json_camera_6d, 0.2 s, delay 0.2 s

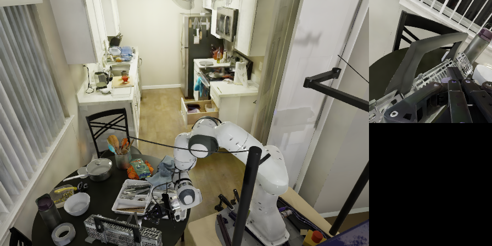R -234 516 1197, -94 31 -12, -33 -81 49, 2. Camera 1291, 0 -86 -51
{"arm": {"position": [-0.234, 0.516, 1.197], "rotation": [-0.057, -0.501, -0.863, -0.328, -0.807, 0.491], "gripper": 0.002}}

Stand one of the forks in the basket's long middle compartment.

{"arm": {"position": [-0.238, 0.524, 1.202], "rotation": [-0.025, -0.512, -0.859, -0.329, -0.807, 0.491], "gripper": 0.000}}
